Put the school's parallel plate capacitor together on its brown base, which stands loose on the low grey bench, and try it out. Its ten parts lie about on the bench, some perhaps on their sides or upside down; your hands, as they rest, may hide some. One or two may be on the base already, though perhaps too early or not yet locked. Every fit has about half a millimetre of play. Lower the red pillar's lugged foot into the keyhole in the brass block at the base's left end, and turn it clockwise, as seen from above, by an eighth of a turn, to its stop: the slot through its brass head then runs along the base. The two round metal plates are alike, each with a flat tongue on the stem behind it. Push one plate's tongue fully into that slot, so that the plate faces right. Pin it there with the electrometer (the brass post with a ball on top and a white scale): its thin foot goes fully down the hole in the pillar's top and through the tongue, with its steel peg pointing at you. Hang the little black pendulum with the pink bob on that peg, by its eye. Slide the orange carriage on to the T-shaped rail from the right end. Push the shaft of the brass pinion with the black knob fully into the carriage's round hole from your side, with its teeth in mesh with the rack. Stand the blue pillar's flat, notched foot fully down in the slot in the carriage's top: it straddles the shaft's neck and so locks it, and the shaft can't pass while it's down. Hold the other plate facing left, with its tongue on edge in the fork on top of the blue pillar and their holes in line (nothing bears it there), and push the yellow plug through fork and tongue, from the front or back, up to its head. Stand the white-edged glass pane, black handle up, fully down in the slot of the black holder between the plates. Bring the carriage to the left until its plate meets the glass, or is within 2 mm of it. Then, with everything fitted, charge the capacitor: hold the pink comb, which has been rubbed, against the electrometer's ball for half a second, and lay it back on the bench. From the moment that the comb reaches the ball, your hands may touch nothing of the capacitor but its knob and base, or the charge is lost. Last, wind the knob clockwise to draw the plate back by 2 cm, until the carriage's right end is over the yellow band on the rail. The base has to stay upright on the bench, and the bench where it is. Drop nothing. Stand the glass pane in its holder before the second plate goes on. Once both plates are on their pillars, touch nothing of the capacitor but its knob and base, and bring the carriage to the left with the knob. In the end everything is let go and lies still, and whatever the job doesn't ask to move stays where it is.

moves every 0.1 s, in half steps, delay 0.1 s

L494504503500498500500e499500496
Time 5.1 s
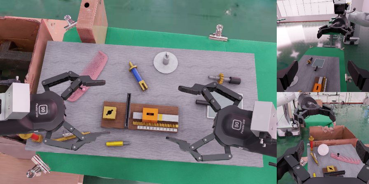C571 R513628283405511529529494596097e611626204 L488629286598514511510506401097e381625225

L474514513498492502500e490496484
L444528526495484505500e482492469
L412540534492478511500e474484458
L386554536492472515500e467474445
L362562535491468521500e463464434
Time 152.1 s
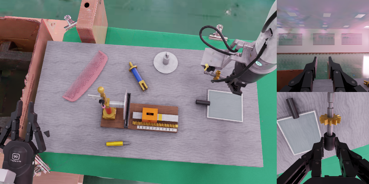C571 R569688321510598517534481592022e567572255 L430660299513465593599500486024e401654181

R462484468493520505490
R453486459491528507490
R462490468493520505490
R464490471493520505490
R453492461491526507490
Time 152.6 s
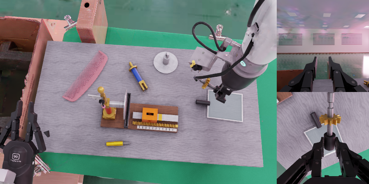C571 R559685312507599508553489584022e562569255 L430660299513465593599500486024e401654181

R462494470495518505490
R462494470495520505490
R453494463493528507490
R462496468493518505490
R462498468493518507490
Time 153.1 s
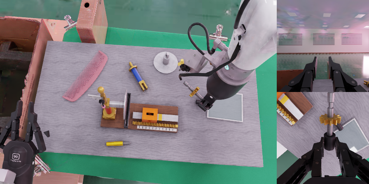C571 R547684303502600501571498571022e560567255 L430660299513465593599500486024e401654181

R453498459491528507490
R462498466493518505490
R464500469493518505490
R453502463493528507490
R461502472495518507490e497484494
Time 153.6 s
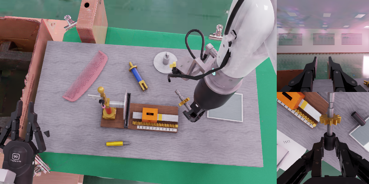C571 R537684293496600494584506554022e559566255 L430660299513465593599500486024e401654181

R463502473495518507490
R454504465493528507490
R460504470493520505490
R463504473495520505490
R455508463493526507490
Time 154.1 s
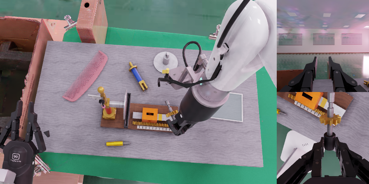C571 R527685285489599489593514535022e560563254 L430660299513465593599500486024e401654181

R464506471493518507490
R465510475495520505490
R452516465493528507490
R462512468493520507490
R469516477495516505490
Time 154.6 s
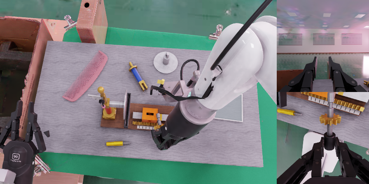C571 R516688275480597486597521514022e562561252 L430660299513465593599500486024e401654181

R469522477495518503490
R469522473495516505490
R476520481497514504490
R485512490498510502490
R488510500498506502490
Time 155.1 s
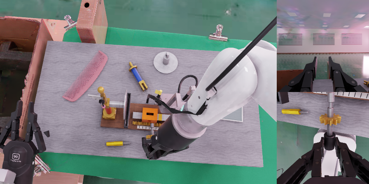C571 R509693269475596485597525499022e564562252 L430660299513465593599500486024e401654181

R489514507497508504490
R489514507498508502490
R489512507498508502490
R489510507500506502490
R491510507500506502490
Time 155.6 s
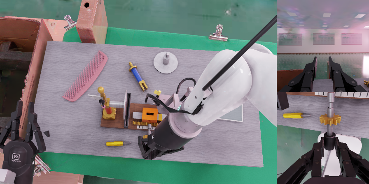C571 R506696270473595485596527493022e563565254 L430660299513465593599500486024e401654181

R495506507
R501502510
R501500508
hold
hold
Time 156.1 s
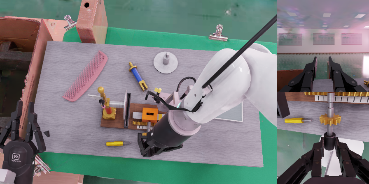C571 R506697272472595485596527491022e563566254 L430660299513465593599500486024e401654181

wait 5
R502500500
hold
R504500503
R503500505
hold
R500500502
R500500502
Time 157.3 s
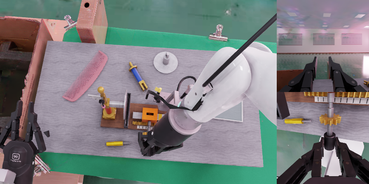C571 R506697272472595485596527491022e563567254 L430660299513465593599500486024e401654181

R500500502
R500500502
R500500502
R501500504
hold
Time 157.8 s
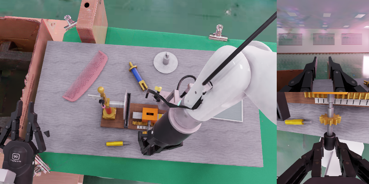C571 R506697273472595485596527491022e563567254 L430660299513465593599500486024e401654181

R500500502
R501500504
R501500504
R501500506
R501500506
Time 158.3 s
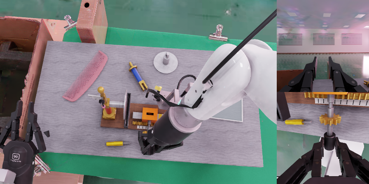C571 R506697273472595485596527491022e563567255 L430660299513465593599500486024e401654181

R501500504
R501500506
R501500506
R501500504
R499500504
R499500504
R499500504
R499500504
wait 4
R500500498
R499500494
R499500496
R499498496
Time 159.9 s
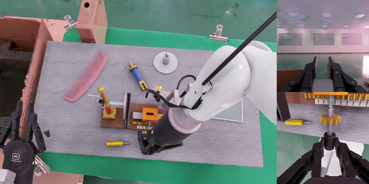C571 R506697274472595486596527491022e563567254 L430660299513465593599500486024e401654181

R499498490
R501496490
R501498490
R501498490
R501500490
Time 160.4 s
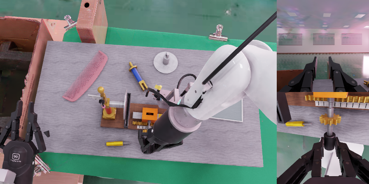C571 R506697274472595486596527491022e563567254 L430660299513465593599500486024e401654181

R501502490
R499502492
R497502492
R497500492
R497498490
R500496488
R502496488
R504498488
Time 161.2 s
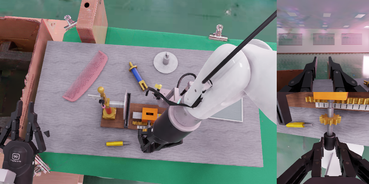C571 R506697275472595486596527491022e563567254 L430660299513465593599500486024e401654181

R503500490
R501502490
R497504492
R497502494
R499498494
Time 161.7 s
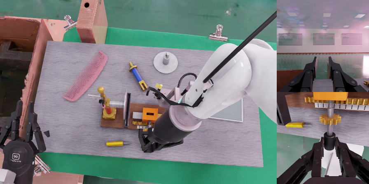C571 R506697275472595487596527491022e563567255 L430660299513465593599500486024e401654181

R499498490
R498500488
R498500488
R498500488
R498500488
R497500490
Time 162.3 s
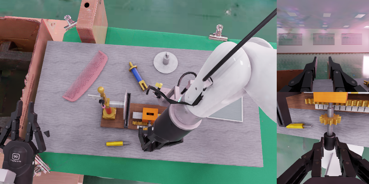C571 R506697275472595486596527491022e562567255 L430660299513465593599500486024e401654181

R499500492
hold
hold
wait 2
R501500504
R503500510
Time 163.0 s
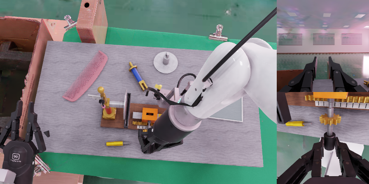C571 R506697274472595485596527491022e562568255 L430660299513465593599500486024e401654181

R502500516
R502500516
R502500516
R502500516
R500500512
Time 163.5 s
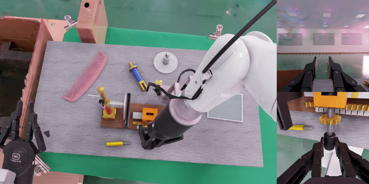C571 R507697277472595485596527491022e561570256 L430660299513465593599500486024e401654181

R501500508
R501500506
R501500508
R501500510
R500500512
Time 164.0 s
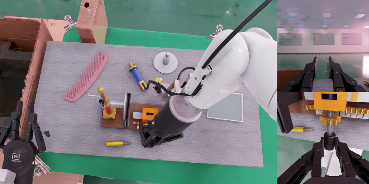C571 R507697278472595485596527491022e560571256 L430660299513465593599500486024e401654181

R501500510
R501500510
R501500510
R501500510
R501500510
R501500510
R501500510
R501500510
R501500510
R501500508
R501500508
R501500508
R501500508
R501500504
R500498502
R499498504
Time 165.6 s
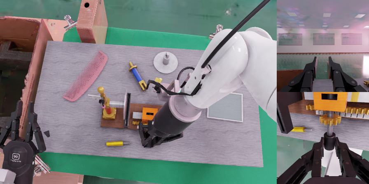C571 R507697279472595485596527491022e560571256 L430660299513465593599500486024e401654181

R501498496
R503498496
R502498498
R501498496
R499498494
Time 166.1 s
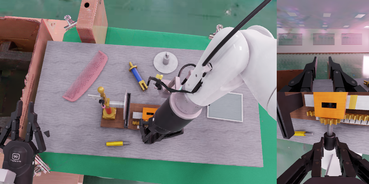C571 R507697281472595486596527491022e560571256 L430660299513465593599500486024e401654181

R497498490
R497498490
R497500490
R497500490
R497498490
R499498492
R499500494
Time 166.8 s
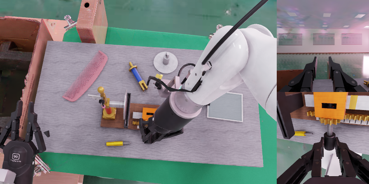C571 R507697281472595486596527491022e560572257 L430660299513465593599500486024e401654181

hold
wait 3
R501502504
R501502510
R501502510
R501502506
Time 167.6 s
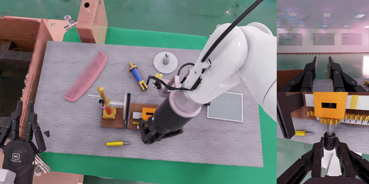C571 R507697281472595485596527491022e559573257 L430660299513465593599500486024e401654181

hold
hold
hold
R500502502500500500520
R500502502500500500520
R500500502500500500517
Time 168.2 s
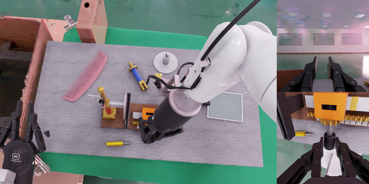C571 R507697282471595485596527491030e559573257 L430660299513465593599500486024e401654181

R502500500500500500505
hold
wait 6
R512480500
R522460501
R524446517506498499500
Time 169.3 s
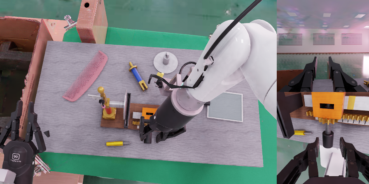C571 R508695282472595485596527491041e560572256 L430660299513465593599500486024e401654181

R520442529510496499500
R505456549520490501495
R495472566528486500495
R491484547520490501500
R491492551522490501500
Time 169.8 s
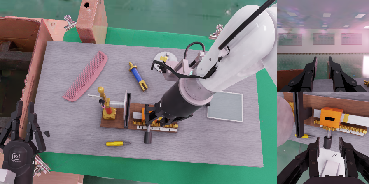C571 R511684291472596496596528502037e562563253 L430660299513465593599500486024e401654181

R489498567530486500500
R491496551522490501500
R493500550520490501500
R489504565528486500500
R491502549520490501500
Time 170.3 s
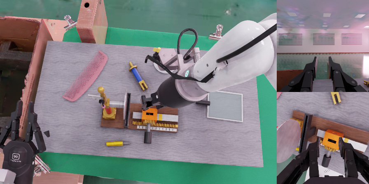C571 R508685304471595513595526518036e565561251 L430660299513465593599500486024e401654181

R493504550520490501500
R489510565528486500500
R492508545520490499500
R492510543520490501500
R491516551524488501500
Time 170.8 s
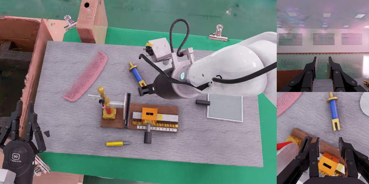C571 R506686317469591528592521533036e566561251 L430660299513465593599500486024e401654181

R491516547520490501500
R493514537516492500500
R494514531514494500500
R495516523510494499500
R495512520508494499500
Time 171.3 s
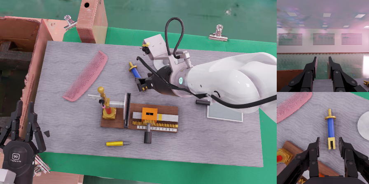C571 R504691326466586539589516543036e567566253 L430660299513465593599500486024e401654181

R497508518508496501500
R497506518506498501500
R498508514506498501500
R496506516506498499500
R496506514506496499500
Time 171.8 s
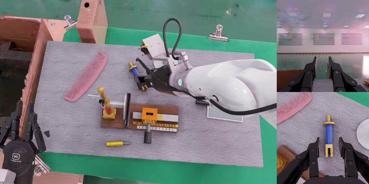C571 R503693330465583543588513546036e567569254 L430660299513465593599500486024e401654181

R497502510
R501500506
R499496506
R499498504
hold
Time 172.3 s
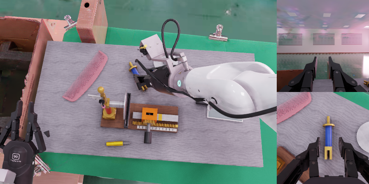C571 R503694331465583544587512548036e567570254 L430660299513465593599500486024e401654181

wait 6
R493518507
R488538512
R484544510
R484538510
R487526508
R491518505
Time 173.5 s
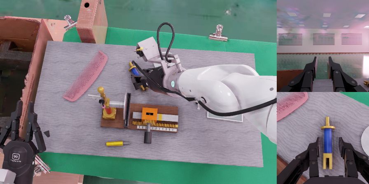C571 R501702334465583544587512548036e564577257 L430660299513465593599500486024e401654181

R494508503502500500464
R496502499502500500464
R498500498500500500477
R500498500500500500485
R500498500500500500485
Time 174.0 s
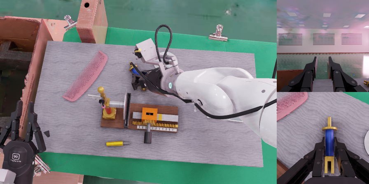C571 R500704335465582545587511548016e563578257 L430660299513465593599500486024e401654181

R498498500500500500485
R498482500
R498464500
R500454502
R500456500
R500476498
R500492500
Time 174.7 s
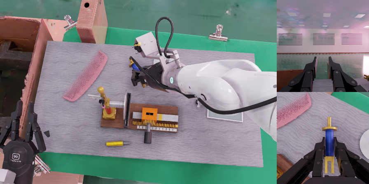C571 R500696335465582545587511548016e563573256 L430660299513465593599500486024e401654181

hold
hold
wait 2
R501488492489510507490
R504478484480520515490
R504474482475524517490
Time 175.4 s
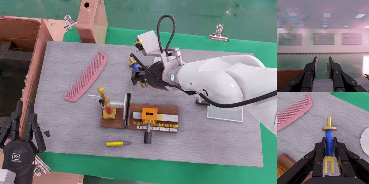C571 R500694333464583542589517543016e565572256 L430660299513465593599500486024e401654181

R507476479473526516490
R503478478473526516490
R505478480475524517490
R503480480475524517490
R503484476475524517490
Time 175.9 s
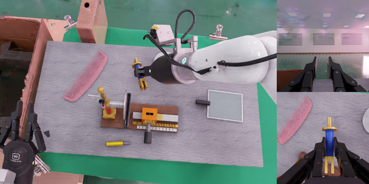C571 R501687329460586532591537516016e569573254 L430660299513465593599500486024e401654181

R503486478475524517490
R503486478475526517490
R503486478473526516490
R503486478473524516490
R503488480475524519490
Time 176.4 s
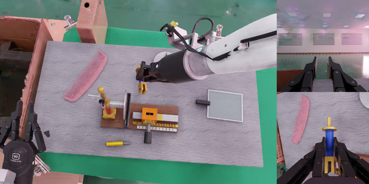C571 R502684323453585522585551485016e572575254 L430660299513465593599500486024e401654181

R501488476475524519490
R503488478475524517490
R501488480475524517490
R503490478475524517490
R503490478475524517490
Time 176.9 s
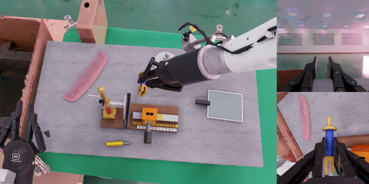C571 R503680318444581515570556455016e575579254 L430660299513465593599500486024e401654181

R503488480475524517490
R503488480475524517490
R503490478475524517490
R503490478475524519490
R503490478475524519490
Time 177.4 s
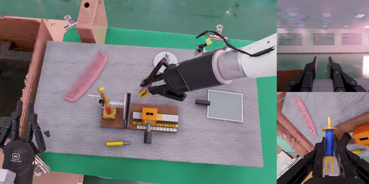C571 R504678313435575511548552430016e580583252 L430660299513465593599500486024e401654181

R503492480473524516490
R501492480473522516490
R501492478475522517490
R503492480475524517490
R503494480475526517490
